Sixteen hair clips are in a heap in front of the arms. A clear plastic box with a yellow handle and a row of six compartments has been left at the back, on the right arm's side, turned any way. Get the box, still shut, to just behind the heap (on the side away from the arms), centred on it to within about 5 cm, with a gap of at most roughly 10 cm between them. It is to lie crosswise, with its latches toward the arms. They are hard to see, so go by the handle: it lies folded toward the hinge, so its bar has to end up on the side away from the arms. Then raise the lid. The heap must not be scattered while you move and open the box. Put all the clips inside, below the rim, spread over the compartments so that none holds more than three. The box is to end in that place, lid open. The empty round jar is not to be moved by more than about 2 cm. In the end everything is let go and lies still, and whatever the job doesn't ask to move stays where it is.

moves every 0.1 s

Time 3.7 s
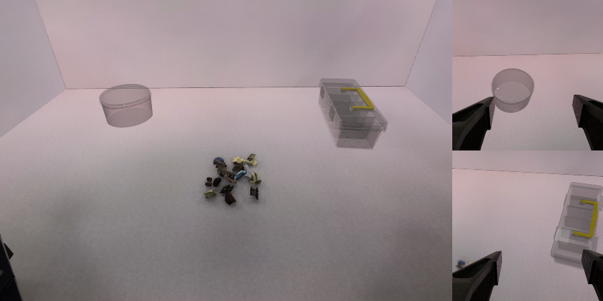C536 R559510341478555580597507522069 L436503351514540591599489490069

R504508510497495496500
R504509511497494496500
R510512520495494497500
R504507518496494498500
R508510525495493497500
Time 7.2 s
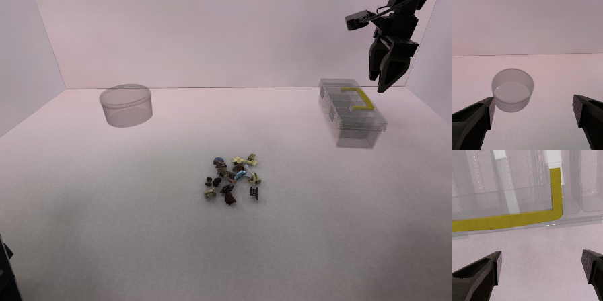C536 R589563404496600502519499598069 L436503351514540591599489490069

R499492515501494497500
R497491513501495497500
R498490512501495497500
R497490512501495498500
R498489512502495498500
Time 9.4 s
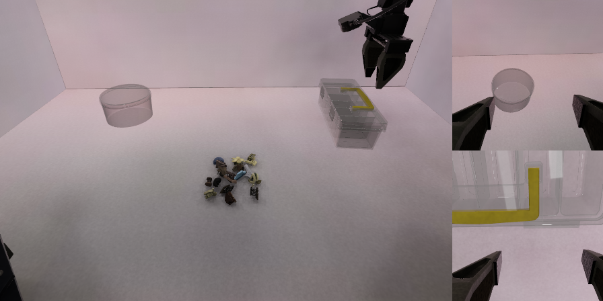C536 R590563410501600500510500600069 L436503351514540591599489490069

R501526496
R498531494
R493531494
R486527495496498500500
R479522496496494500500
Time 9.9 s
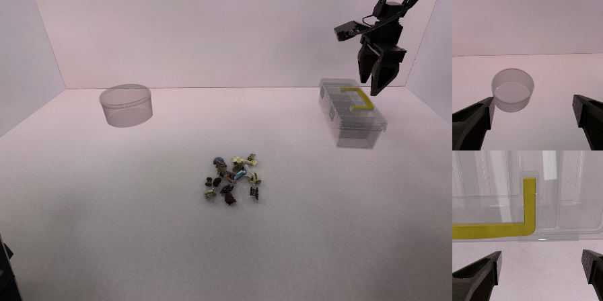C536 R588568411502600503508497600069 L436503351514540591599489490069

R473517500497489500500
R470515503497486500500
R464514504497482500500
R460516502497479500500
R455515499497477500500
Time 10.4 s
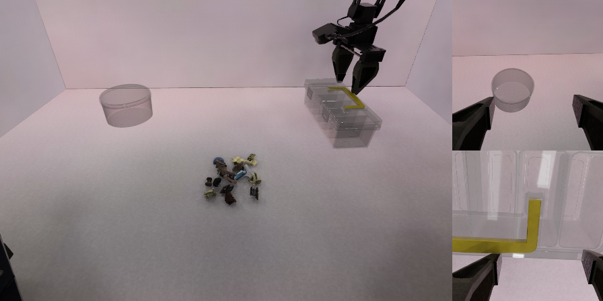C536 R575569414501600503482497598069 L436503351514540591599489490069

R455515497497478500500
R455515494496478499500
R457515492497478499500
R457515489497477499500
R457515486497477499500
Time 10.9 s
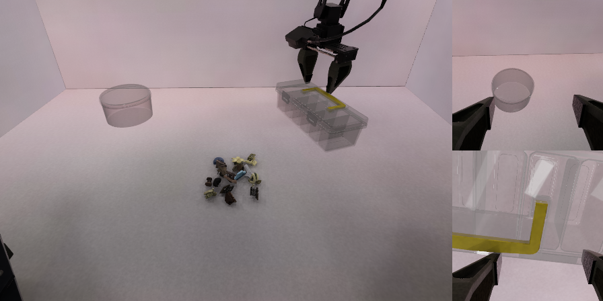C536 R556568414501600504449497586069 L436503351514540591599489490069

R459515482496478499500
R460515478496478499500
R461515474496478499500
R460515471496477499500
R459514467496476499500
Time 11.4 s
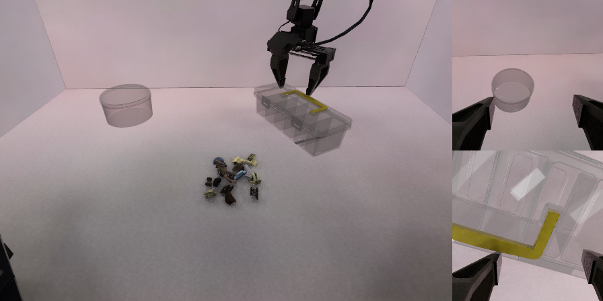C536 R540569409500600504423498564069 L436503351514540591599489490069

R461514464496476499500
R466514463497478499500
R471515463496480499500
R475514465496482498500
R479514467496484498500
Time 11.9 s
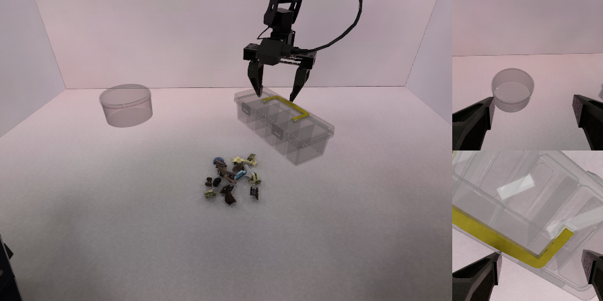C536 R527569399499600504407498537069 L436503351514540591599489490069

R486513475496490498500
R494514482496495498500
R501508492496498498500
R504502500497499498500
R504487500497499498500
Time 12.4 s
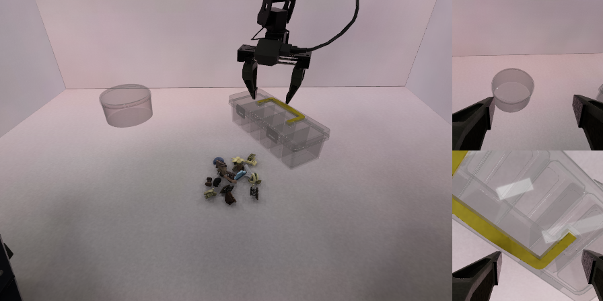C536 R525567396500600502405499531069 L436503351514540591599489490069

R504474500
R503479499
R502489500
R503500499
R503502500
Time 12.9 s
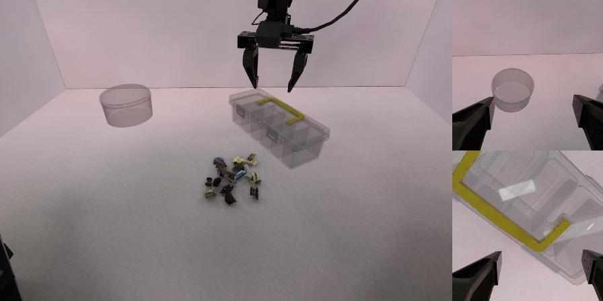C536 R525561396501600501405500531069 L436503351514540591599489490069

R503503500
R503502500
R502503500
R503503500
R503503499
R502502500
R501503499
hold
R501502500
R500502499
R500502499
R500502499
R500502499
R500502499
R500502499
R500502499
R499502498
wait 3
R502502485
R503502469499501500500
R501495462
R498489460503501502500
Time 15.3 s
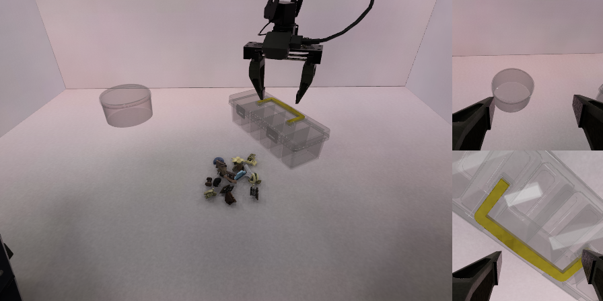C536 R528564386502600499405502532069 L436503351514540591599489490069

R497490459503501501500
R497491458
R499493458
R500494459502501501500
R500495462
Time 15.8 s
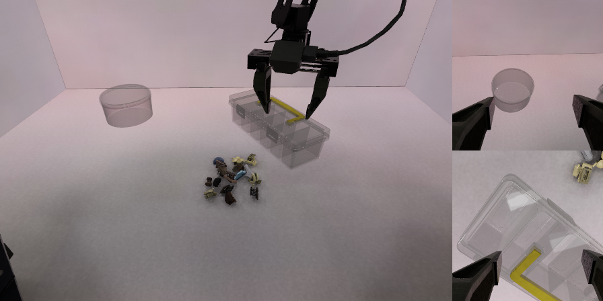C536 R528563368501600500406501534069 L436503351514540591599489490069

R499496473
R499495478
R499496478
R499496480
R498497483500501501500
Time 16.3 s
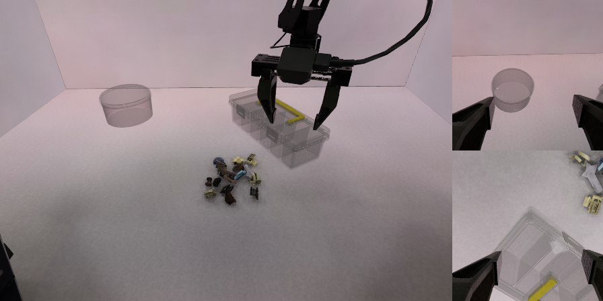C536 R529562358501600501406501534069 L436503351514540591599489490069

R498498485
R498498487
R498497489
R498498490
R498498490
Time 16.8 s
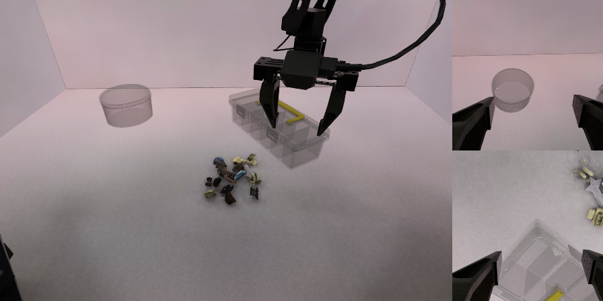C536 R529562354500600500406500535069 L436503351514540591599489490069

R498498490
R498498493
R497498496
R497498498
R498498497
R498498498
R497498498
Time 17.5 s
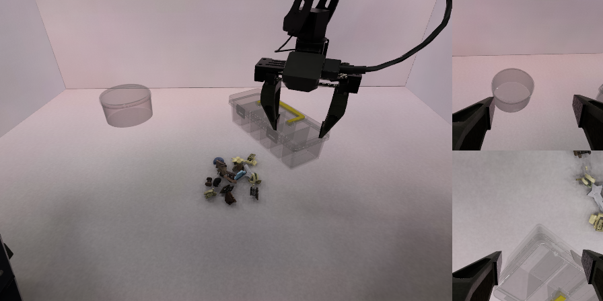C536 R529562352500600500406500535069 L436503351514540591599489490069

R498499498
hold
hold
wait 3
R498513500500501499500
R498526500500503499500
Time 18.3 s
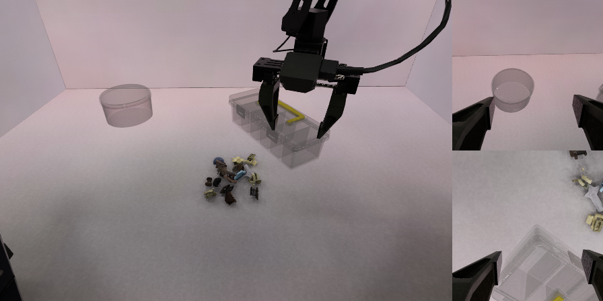C536 R528563352500600501407499536069 L436503351514540591599489490069

R499533499
R501534499
R503525502
R505517505
R506511508
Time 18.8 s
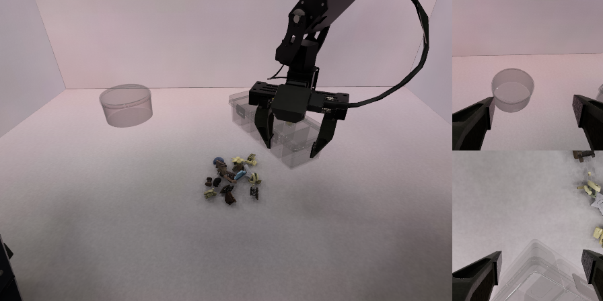C536 R528572352500600501407500537069 L436503351514540591599489490069

R506507512
R507504518500498500500
R506503523500496500500
R506503529500496500500
R505504533500495499500
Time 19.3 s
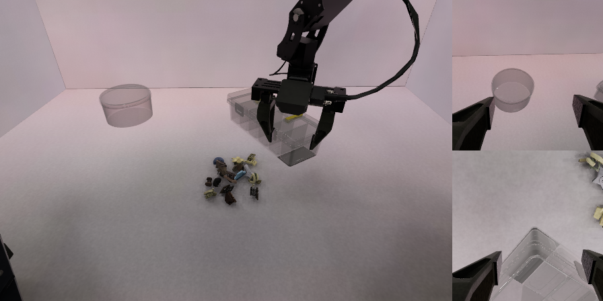C536 R529573360500600501405500533069 L436503351514540591599489490069

R505504539499494499500
R504503543499492499500
R504503532500495500500
R503503532500495500500
R501503537500493500500
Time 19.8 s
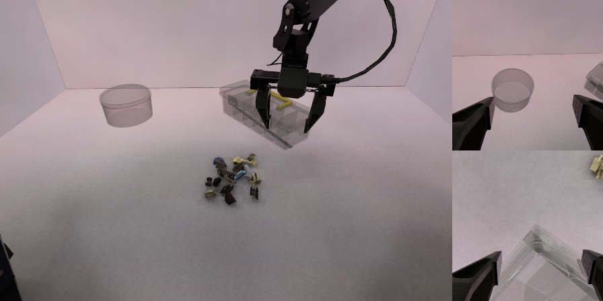C536 R530573374500600501403500523069 L436503351514540591599489490069

R501503529500494500500
R502502529500495500500
R501502534500494500500
R499501534500494500500
R501502532500495500500
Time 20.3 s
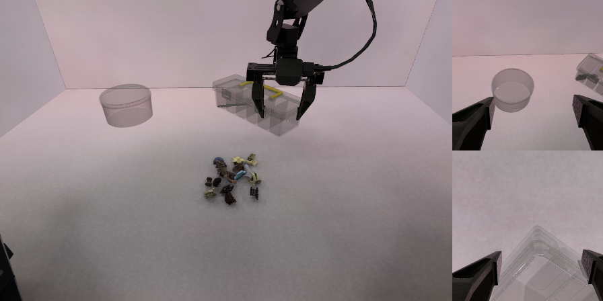C536 R529573387500600501401500513069 L436503351514540591599489490069

R502502522500497500500
R502501512
R503496498
R502490489
R503471491
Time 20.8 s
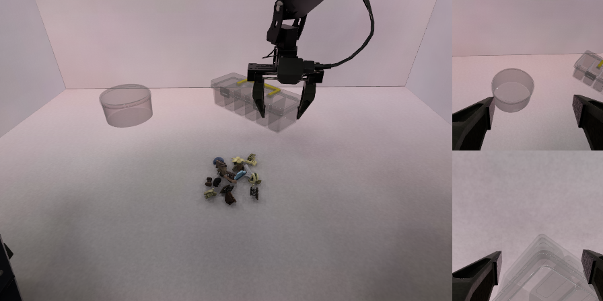C536 R529573387501600499401501512069 L436503351514540591599489490069

R499451498
R499461501
R500478503
R499489504
R498491505
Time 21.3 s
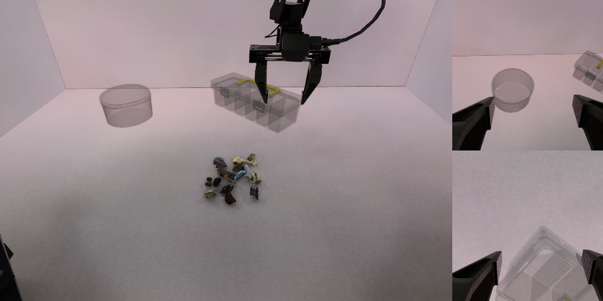C536 R530564385501600498401501512069 L436503351514540591599489490069

R499492505
R498491506503500501500
R498493505
R499495503
R500498502
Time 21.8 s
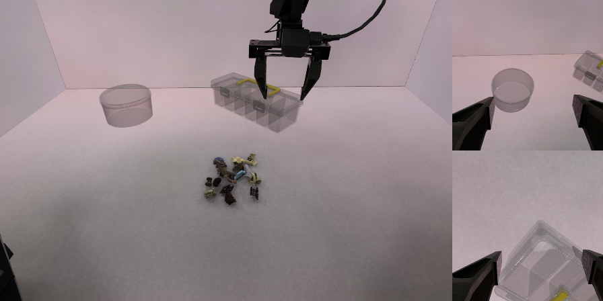C536 R529562387501600500401500512069 L436503351514540591599489490069

hold
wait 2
R494500502500508500500
R487500504500515500500
R483502505499519500500
R483507504498519499500
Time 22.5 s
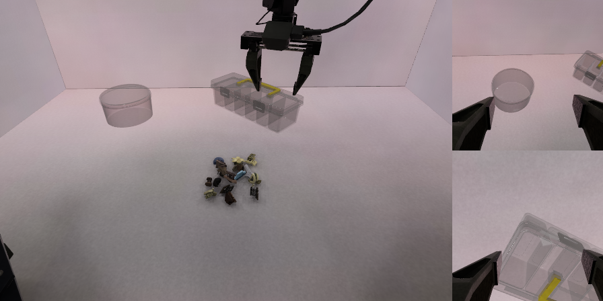C536 R525559389500600503405499531069 L436503351514540591599489490069

R483509503498520499500
R484510503498520499500
R485510503498518499500
R488511502497516499500
R490510502498513499500
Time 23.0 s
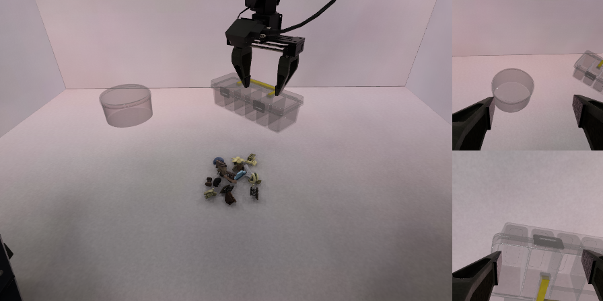C536 R518559391500600503418499558069 L436503351514540591599489490069

R495510500498507499500
R495509500498506499500
R495509500498508499500
R493509500498509500500
R492509500498509500500
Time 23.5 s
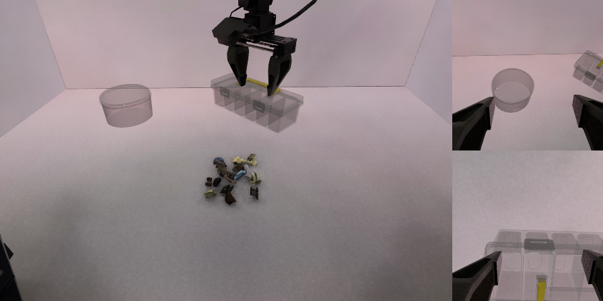C536 R515559392500600503427498568069 L436503351514540591599489490069

R494510500498507499500
R496509499498503499500
R499509498
R501509498
R500509498
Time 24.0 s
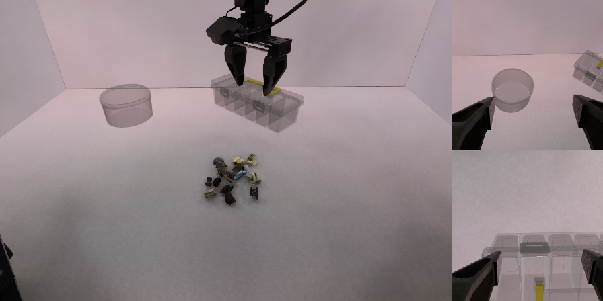C536 R514560392501600502429499571069 L436503351514540591599489490069

R501509499
R501506499
R501504499
R501503499
hold
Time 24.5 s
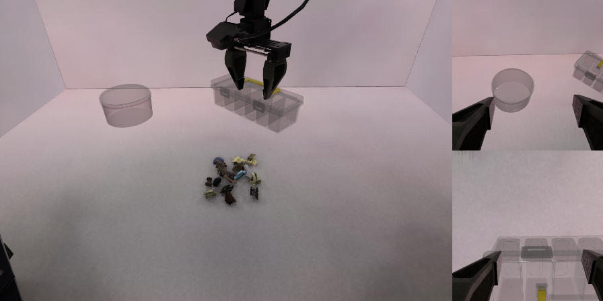C536 R514562392501600501430500571069 L436503351514540591599489490069

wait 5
R502513500500499500500
R504525501500497500500
R505531500
R504530499
R507521502
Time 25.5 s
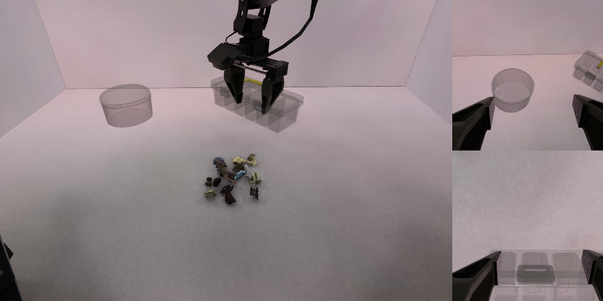C536 R514571392501600502428499569069 L436503351514540591599489490069

R509513505
R513507507499499500500
R514502510500498500500
R517500513500494500500
R521498515500489500500
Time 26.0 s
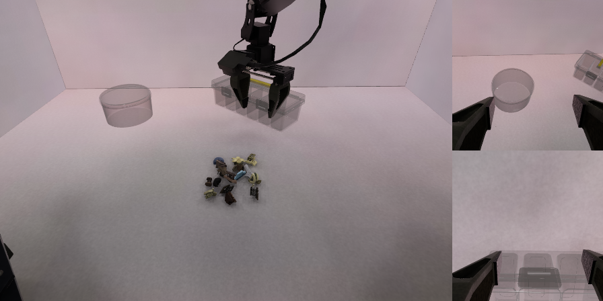C536 R518574395501600500423500564069 L436503351514540591599489490069

R518498512500493500500
R511498508
R501492499
R494485493
R494469493
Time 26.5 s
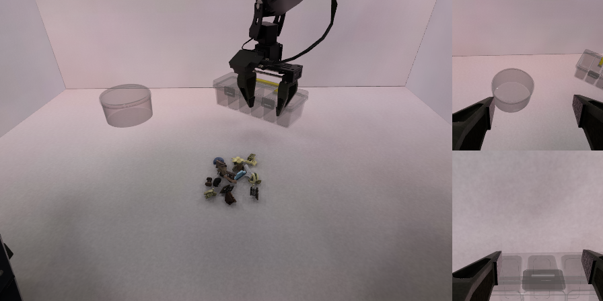C536 R522573395501600499421502562069 L436503351514540591599489490069

R494451496
R496458500
R498472503503500501500
R498484503503500501500
R497486503503499501500
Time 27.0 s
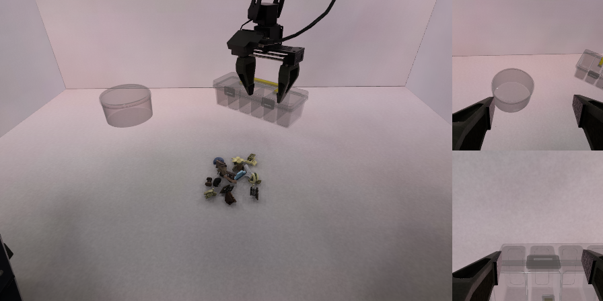C536 R521565394502600498421503561069 L436503351514540591599489490069

R498487503503500501500
R497486503503500501500
R498491501
R498496500
R499497500
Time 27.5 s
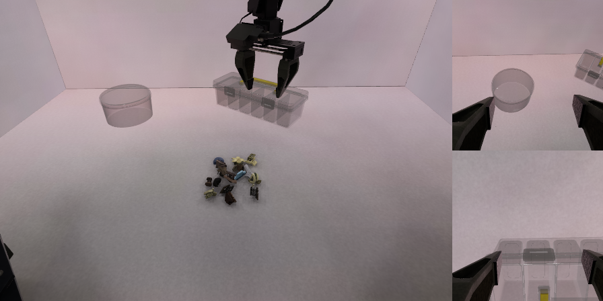C536 R520562395501600501421500561069 L436503351514540591599489490069

hold
hold
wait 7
R505500515502499501500
R510500529505498501500
R513502532505499501500
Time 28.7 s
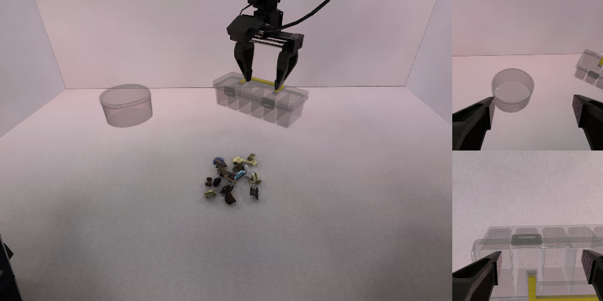C536 R521559400499600506420496560069 L436503351514540591599489490069

R518508535504499501500
R519510538504498501500
R516509534504498501500
R517509534504499501500
R516510533504499501500
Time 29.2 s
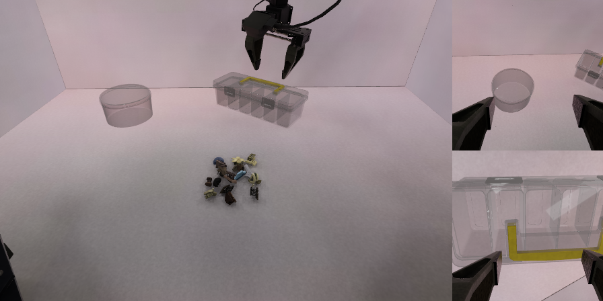C536 R527558415497599514419489557069 L436503351514540591599489490069

R514510532504499500500
R510510521
R509510517501499500500
R508509516501498500500
R509509516501498500500
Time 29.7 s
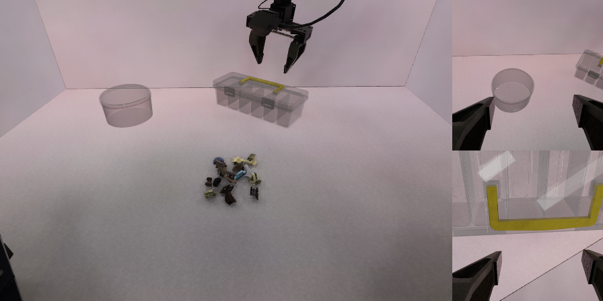C536 R530558425496598520418486555069 L436503351514540591599489490069

R510510513
R508510512501500501500
R508511509
R507510509
R507509509500499500500
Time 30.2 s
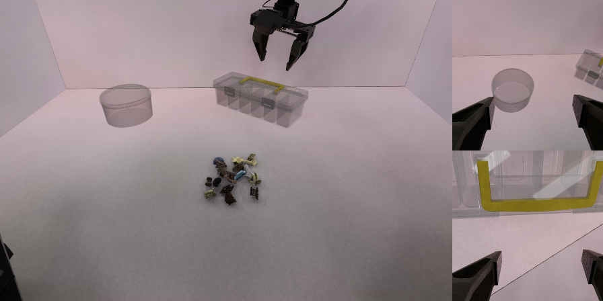C536 R532558429495597522418483555069 L436503351514540591599489490069

R507510509
R505509507
R505510504
R504510502
R505511501
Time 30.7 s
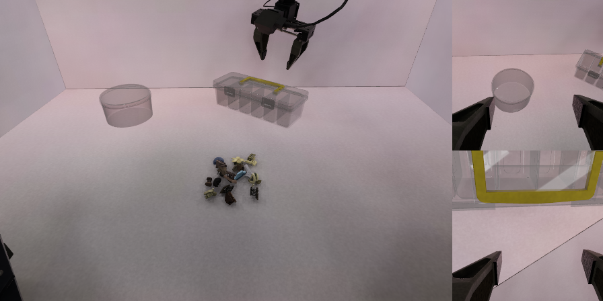C536 R533558431495597522418483554069 L436503351514540591599489490069

R503510500
R503507500
R503503501
R502502501
R500502500
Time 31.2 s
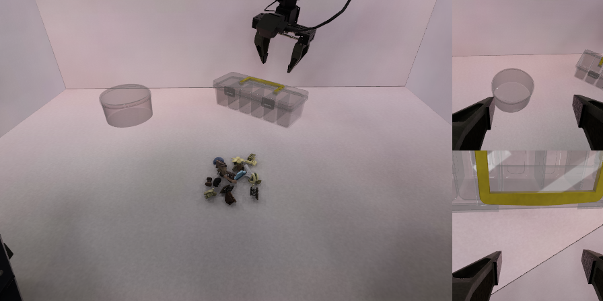C536 R534560431495598521417484554069 L436503351514540591599489490069

hold
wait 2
R498514500501499500500
R496528500
R498536498
R498537496
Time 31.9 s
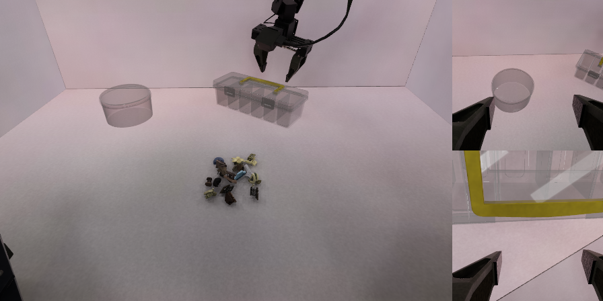C536 R533568432494597523417483553069 L436503351514540591599489490069

R497528494
R495522492498499499500
R492513489496499499500
R489507487496499499500
R480504483496495498500
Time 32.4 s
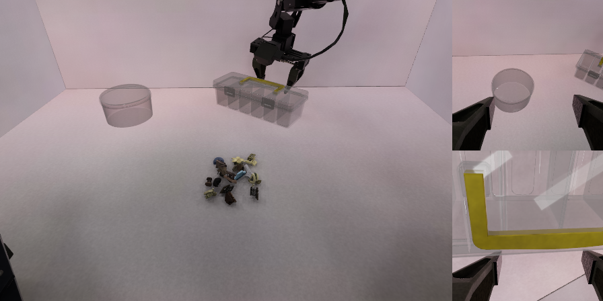C536 R532575430495598520417485553069 L436503351514540591599489490069

R473501480496492498500
R466498475495488497500
R461497471495485497500
R469496477496488498500
R470492476496488498500
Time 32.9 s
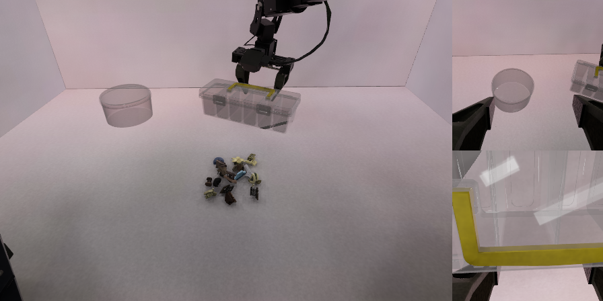C536 R521577421496599512409492540069 L436503351514540591599489490069

R471490473495487497500
R475489477496489498500
R472488474496487498500
R471487469495485497500
R476487474496488497500
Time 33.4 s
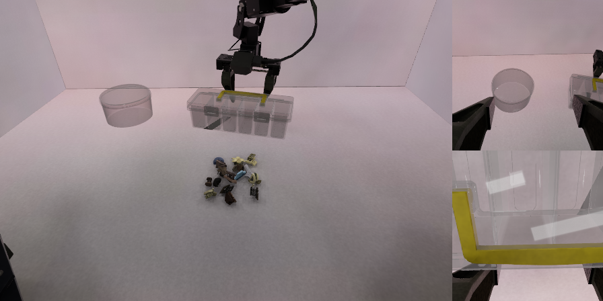C536 R512577411499600503403499523069 L436503351514540591599489490069

R476489471497488498500
R477488469498486499500
R479489469499485499500
R479489470500486500500
R484490480501491501500
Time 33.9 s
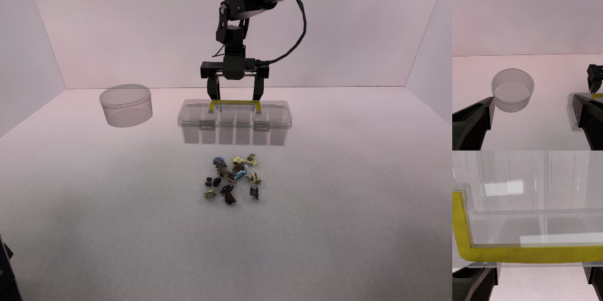C536 R504576400501600500400501504069 L436503351514540591599489490069

R491489490501496501500
R496484502
R497477509
R497463508
R500456504
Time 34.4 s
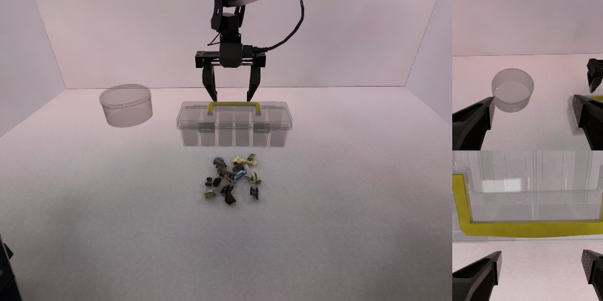C536 R502570400501600499400501502069 L436503351514540591599489490069

R500465502
R499473503
R499483503
R499486503
R499487503
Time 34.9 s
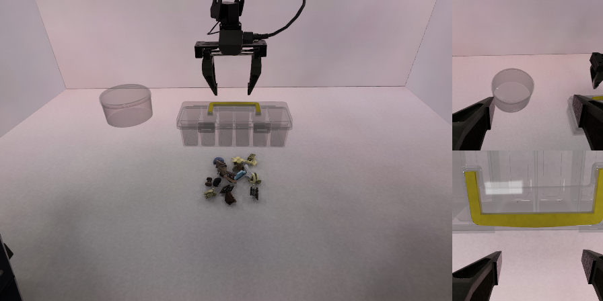C536 R502565400501600499400501502069 L436503351514540591599489490069

R499487502
R499488502
R500494501
R501498500
hold
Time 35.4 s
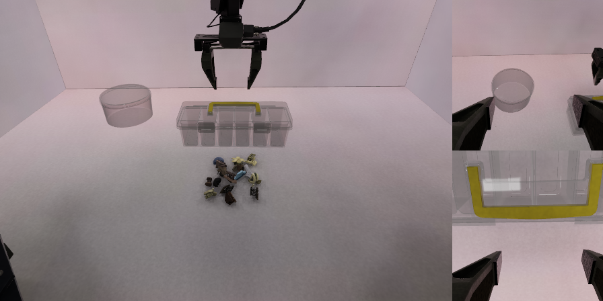C536 R502562401500600500400500502069 L436503351514540591599489490069

hold
hold
R500502499
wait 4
R501502500
R501501495503507503500
R500500491507513505500
R498496489509517508500
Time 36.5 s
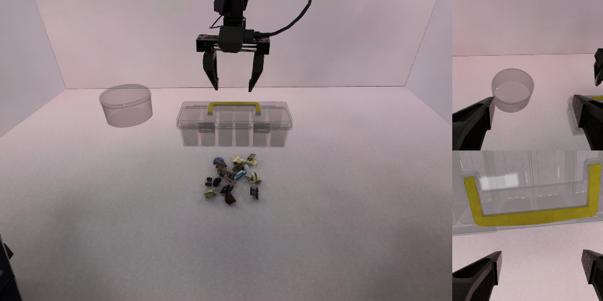C536 R503562399497600506401496512069 L436503351514540591599489490069

R498497488509517509500
R497498487510517509500
R495498486509517509500
R493498485509516509500
R494499484509516509500
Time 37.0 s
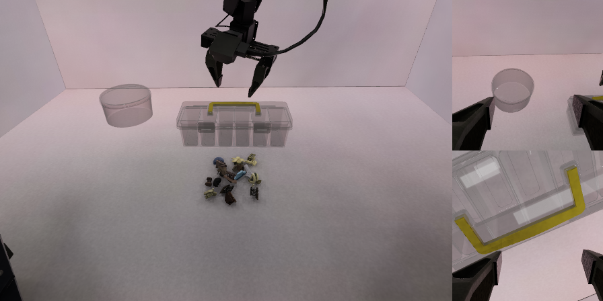C536 R504561394488597522409480537069 L436503351514540591599489490069

R496499485509516509500
R496500485509516508500
R496501485509517508500
R495501485509516508500
R495501484509515508500
